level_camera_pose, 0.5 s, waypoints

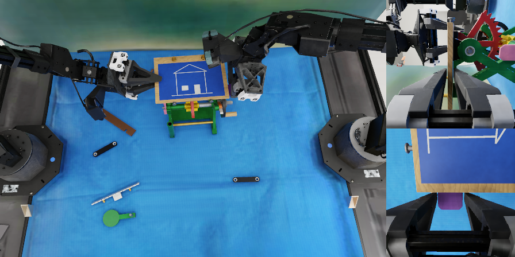R 101 598 342, -26 96 -4, -9 2 100, 35. L -92 586 352, 98 -3 -17, 3 100 0, 8. Camera 771, 0 93 36, 100 0 0
R525649335474596496491502600035 L477646338598497483503600500008

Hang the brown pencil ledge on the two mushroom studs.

R525649335473596496491502600050 L477647338599497483503600500013
